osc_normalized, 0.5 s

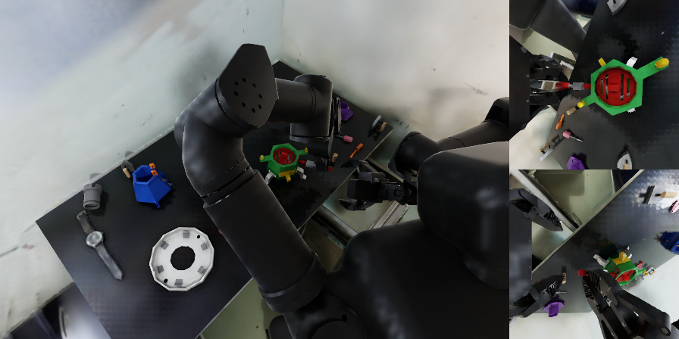R 348 -30 27, 61 33 -72, 79 -23 57, 94. L 383 21 89, -9 -26 -96, 86 -51 5, 13. Camera -29 326 767, 54 -12 -83, -21 -98 1

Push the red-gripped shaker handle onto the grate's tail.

[0.000, 0.000, 0.000, 0.000, 0.000, 0.000, -1.00, 0.017, 0.025, 0.006, 0.021, 0.024, 0.000, 1.00]
